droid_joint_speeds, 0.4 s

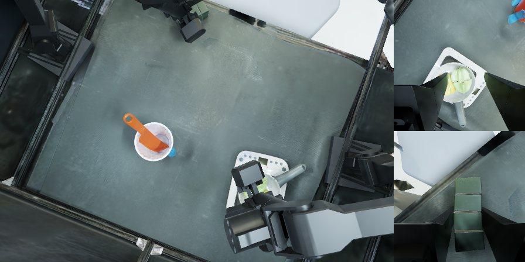R joints 43 107 59 -15 -10 -14, -243 -141 28, -38 27 -89, 65 76 -4, 35. L joints 26 98 82 -64 3 -7, 195 183 145, 5 -17 -98, -74 -67 8, 57. Camera 136 25 774, -8 -3 -100, -37 93 0

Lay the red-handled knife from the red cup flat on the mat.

[0.00, -0.05, 0.01, -0.04, 0.00, 0.01, 0.00, 0.00, 0.00, 0.00, 0.00, 0.00, 0.00, 0.33]
